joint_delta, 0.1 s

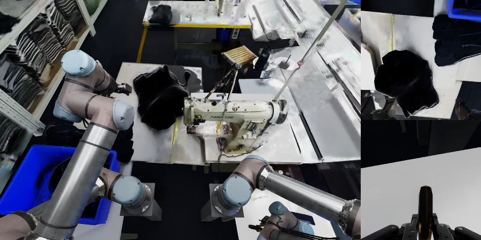R joints -44 -34 142 -180 -101 -32, -119 -470 -141, 6 33 -94, 98 -18 0, 23. L joints 72 -127 113 -102 -82 -16, 368 291 516, 46 0 -89, -2 100 -1, 87. Camera -157 5 1097, 55 1 -83, 1 -100 0

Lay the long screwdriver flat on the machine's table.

R502469508523501502477
